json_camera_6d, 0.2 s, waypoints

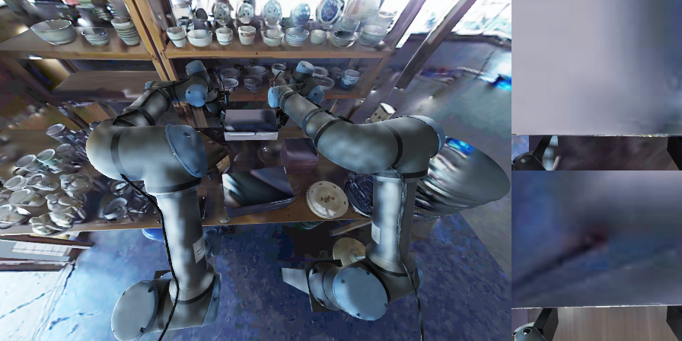R 127 -281 905, -29 51 81, -5 -85 52, 88. L -184 -271 889, 23 50 84, 6 85 -52, 88. Camera 760, 3 -52 -85
{"right": {"position": [0.127, -0.281, 0.905], "rotation": [-0.956, -0.114, -0.270, -0.046, -0.852, 0.521], "gripper": 0.088}, "left": {"position": [-0.184, -0.271, 0.889], "rotation": [0.972, -0.166, -0.164, 0.058, 0.852, -0.520], "gripper": 0.088}}

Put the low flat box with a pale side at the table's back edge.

{"right": {"position": [0.124, -0.248, 0.958], "rotation": [-0.956, -0.113, -0.272, -0.049, -0.850, 0.525], "gripper": 0.088}, "left": {"position": [-0.182, -0.238, 0.941], "rotation": [0.972, -0.166, -0.168, 0.055, 0.850, -0.523], "gripper": 0.088}}
